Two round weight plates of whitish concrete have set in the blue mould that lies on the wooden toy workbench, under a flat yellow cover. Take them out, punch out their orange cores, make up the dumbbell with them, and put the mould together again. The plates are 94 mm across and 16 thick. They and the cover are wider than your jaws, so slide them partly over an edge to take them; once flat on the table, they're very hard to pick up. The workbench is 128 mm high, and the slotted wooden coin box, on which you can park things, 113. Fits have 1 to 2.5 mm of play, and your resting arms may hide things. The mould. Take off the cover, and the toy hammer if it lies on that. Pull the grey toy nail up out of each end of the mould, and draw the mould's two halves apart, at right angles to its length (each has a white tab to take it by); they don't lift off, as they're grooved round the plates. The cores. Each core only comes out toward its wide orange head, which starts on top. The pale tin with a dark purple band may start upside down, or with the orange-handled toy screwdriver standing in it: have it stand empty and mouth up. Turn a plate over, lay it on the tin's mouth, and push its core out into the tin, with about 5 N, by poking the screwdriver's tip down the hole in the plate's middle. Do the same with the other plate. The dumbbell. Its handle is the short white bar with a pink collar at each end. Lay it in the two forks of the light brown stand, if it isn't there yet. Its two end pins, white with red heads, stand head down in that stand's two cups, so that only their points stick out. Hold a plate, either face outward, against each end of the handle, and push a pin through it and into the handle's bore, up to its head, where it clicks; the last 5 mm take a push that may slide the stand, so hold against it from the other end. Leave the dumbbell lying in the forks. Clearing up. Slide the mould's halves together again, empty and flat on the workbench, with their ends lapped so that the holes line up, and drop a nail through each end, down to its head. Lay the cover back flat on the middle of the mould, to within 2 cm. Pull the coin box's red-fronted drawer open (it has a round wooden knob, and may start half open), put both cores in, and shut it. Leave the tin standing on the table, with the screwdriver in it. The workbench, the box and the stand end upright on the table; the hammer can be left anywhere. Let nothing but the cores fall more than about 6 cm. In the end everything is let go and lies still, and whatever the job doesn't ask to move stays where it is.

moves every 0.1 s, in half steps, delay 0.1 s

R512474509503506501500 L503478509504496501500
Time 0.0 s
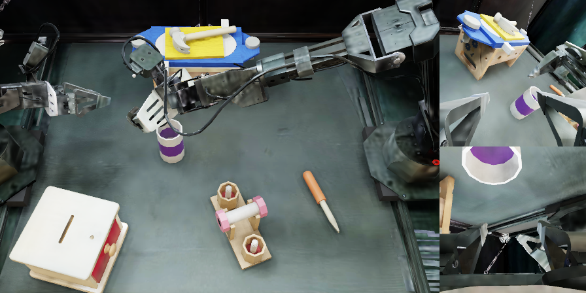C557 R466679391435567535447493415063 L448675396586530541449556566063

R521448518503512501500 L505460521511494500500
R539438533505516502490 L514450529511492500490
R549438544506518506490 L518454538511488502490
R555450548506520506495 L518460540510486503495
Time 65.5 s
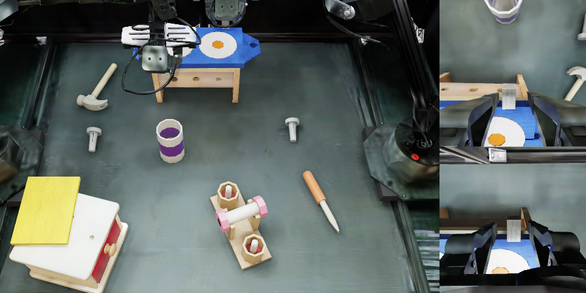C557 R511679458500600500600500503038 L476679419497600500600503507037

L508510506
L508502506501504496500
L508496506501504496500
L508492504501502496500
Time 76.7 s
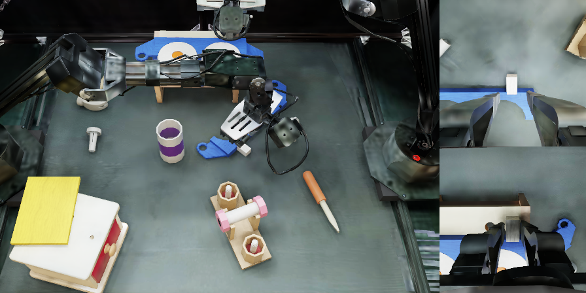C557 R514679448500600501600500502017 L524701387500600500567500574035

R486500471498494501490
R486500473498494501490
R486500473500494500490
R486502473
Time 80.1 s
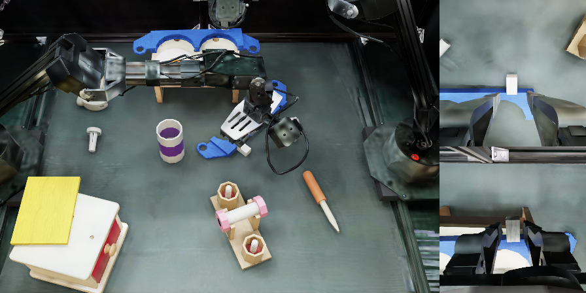C557 R511679458499600501600501504035 L524701387500600500567500574035

hold
hold
hold
hold
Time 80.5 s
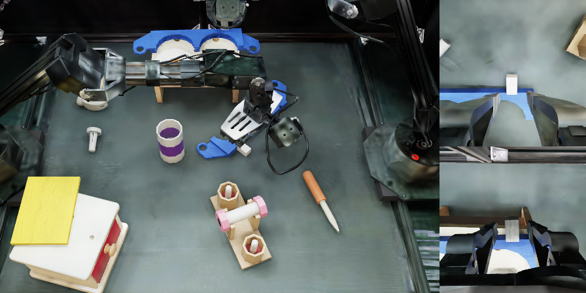C557 R511679458500600501600500504037 L524701387500600500567500574035

R501470496 L492494507513496493500
R504442492498498501500 L486488515525492487500
R504444492 L489486510523494488500
R515456469498496501505 L491484503524496490505
R526462446498494501505 L486490503525494491505
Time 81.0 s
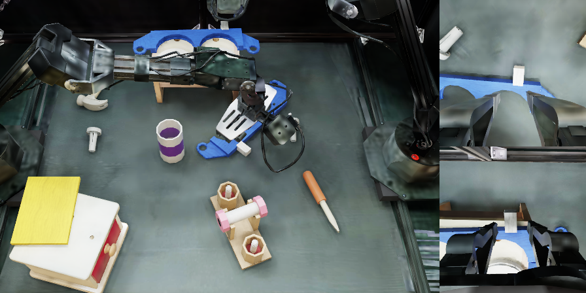C557 R513673456501600499600499505039 L522699391506599513563486576037

R533462431496494501500 L487488507526494489500
R535474424496492501500 L486486507524494490500
R539486423496494501500 L485488505524494490500
R542494420494494500500 L486488507526494489500
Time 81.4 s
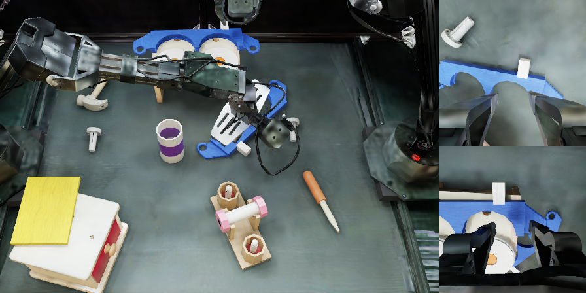C557 R518668445501600497600499509041 L520696393512595528558471576039

R532496440496496499500 L491492503518498491500
R532498440496496499500 L489494504519498493500
R536500432496496499500 L486494509521496493500
R540498420494494500500 L486492509524494490500
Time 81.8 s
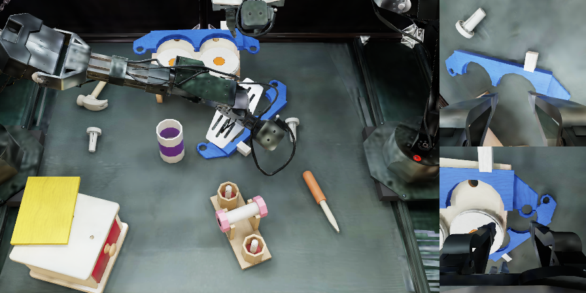C557 R524668434501600495599499512041 L518694395516590540553458574039

R530500441496496501500 L491494503519498493500
R531502438496496499500 L491494503519498493500
R538504434495496498500 L487492507522496490500
R541502422493496498500 L484492510526494489500
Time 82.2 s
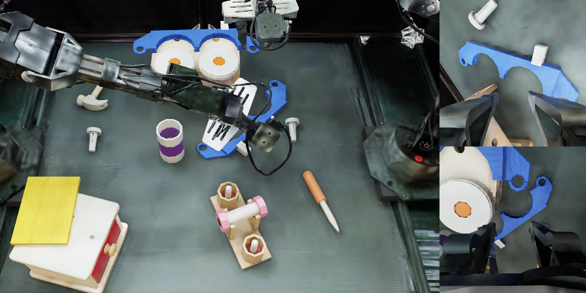C557 R530667424501600493599500515041 L517692397519584551547447570039

R530504441496496499500 L491494503519498493500
R532506440496496499500 L491492505519498493500
R538508434495496498500 L487492507521496493500
R542506422492496496500 L484492508525494491500
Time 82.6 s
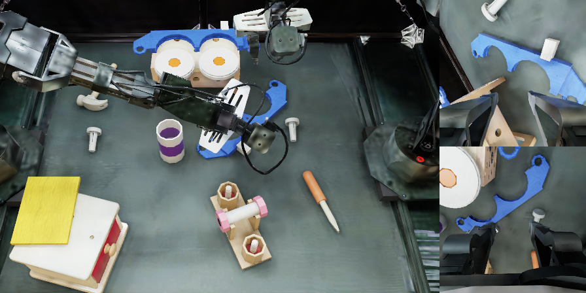C557 R535667413501600491598500518041 L515690399522576561541436565039

R529506439495496498500 L489496504520496495500
R532510440494496496500 L489496504521498495500
R538510434494496496500 L486494509523496492500
R542510422492494496500 L484492510526494491500
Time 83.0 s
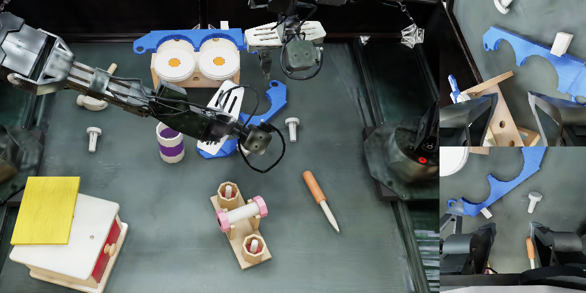C557 R541667403502599489598500520041 L513688400524567570535427558039

R532512440495496498500 L489494506519496493500
R535518441494496496500 L489494506520496495500
R538522434492496496500 L486494509523496494500
R543524423492496494500 L485494512526494491500
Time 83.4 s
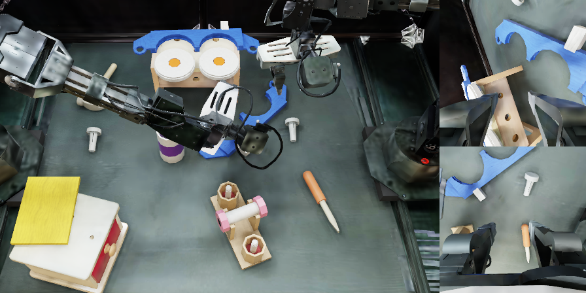C557 R546667392502599487597501524041 L512685403525557578528419551039

R533520442494498496500 L489500506520496495500
R532530446494496496500 L487502507520496495500
R535542441494496494500 L486504509523496494500
R541550430494494494500 L484506510528494495500
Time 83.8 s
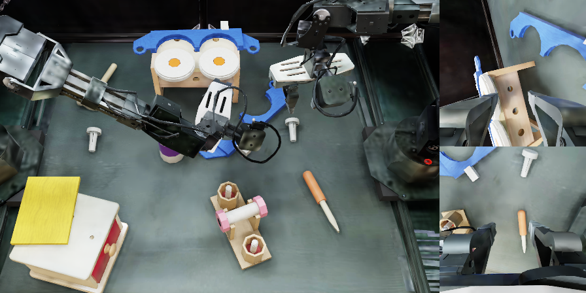C557 R552670382503599484597502526041 L510682405525546585520412542039

R530540447494496496500 L489512504521496499500
R529550456494496494500 L490516508521496499500
R530564458494498494500 L488514508524496496500
R531576451494496494500 L485510512528494496500
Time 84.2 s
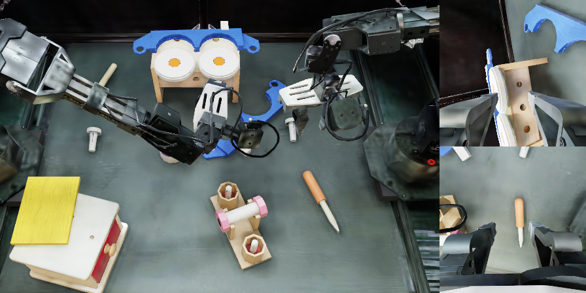C557 R556677374504598482596502529041 L509680407524534591513406532039

R525558462495498493500 L489514506521496499500
R523564469495498493500 L492514507523496498500
R525576470495496491500 L491512510524496496500
R529588467495496491500 L489512512528494495500
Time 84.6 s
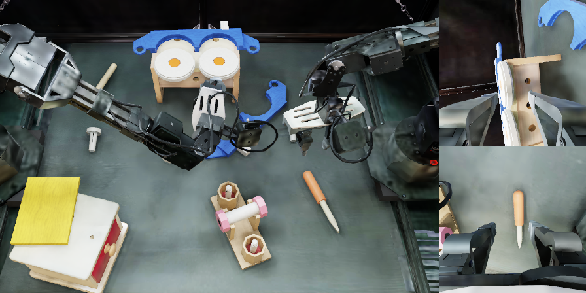C557 R558687368504598480595503531041 L507678409521522595507402521039

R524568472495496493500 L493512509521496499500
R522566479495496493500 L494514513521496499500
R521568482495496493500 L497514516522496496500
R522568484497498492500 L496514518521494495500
